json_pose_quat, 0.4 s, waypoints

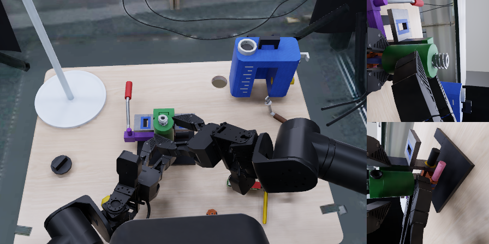R 479 13 147, 61 61 -51, -70 71 1, 61. L 485 23 73, 87 -38 -33, -39 -92 2, 26. Camera 19 0 906, 54 -3 -84, -5 -100 0
{"right": {"position": [0.479, 0.013, 0.147], "rotation": [0.456, -0.328, 0.805, 0.191], "gripper": 0.061}, "left": {"position": [0.485, 0.023, 0.073], "rotation": [0.122, 0.799, -0.159, 0.567], "gripper": 0.026}}

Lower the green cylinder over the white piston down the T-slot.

{"right": {"position": [0.458, -0.015, 0.181], "rotation": [0.447, -0.279, 0.821, 0.217], "gripper": 0.074}, "left": {"position": [0.436, 0.040, 0.089], "rotation": [0.119, 0.786, -0.221, 0.565], "gripper": 0.035}}
